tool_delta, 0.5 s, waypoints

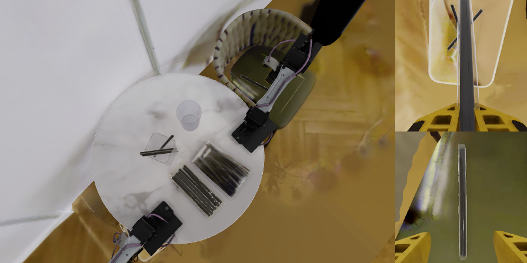R 398 1212 632, -37 91 20, 51 2 86, 56. L -326 1366 -274, -3 100 9, 72 -4 70, 9. Camera 1112, 0 97 25, 100 0 0

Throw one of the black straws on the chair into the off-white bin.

R500500500500500499501 L476511534501494500495
